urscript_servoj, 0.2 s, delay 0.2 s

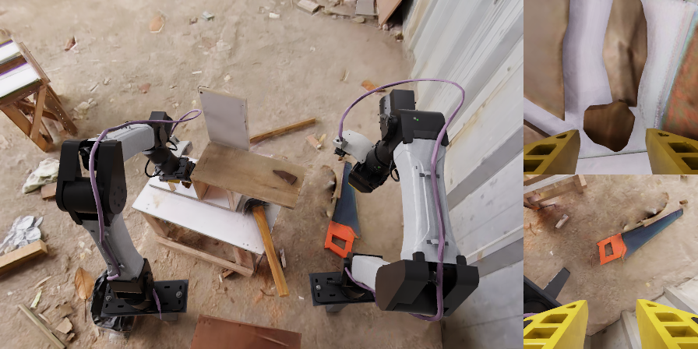R joints -9 67 76 -87 -6 -57, 199 -277 510, 24 7 -97, 74 -66 13, 35. L joints -6 107 68 -48 15 4, 332 186 311, 2 -27 -96, -19 -95 26, 47. Camera -174 -24 1132, 53 -3 -85, -5 -100 0
servoj([-0.1501, 1.1631, 1.3337, -1.5167, -0.1069, -0.9869]) # right
rq_move(160) # right
servoj([-0.1088, 1.8724, 1.1949, -0.8397, 0.2624, 0.0760]) # left
rq_move(127) # left

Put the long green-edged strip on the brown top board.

rq_move(161) # right
servoj([0.1314, 1.9132, 1.4258, -1.0290, 0.2454, 0.2431]) # left
rq_move(129) # left
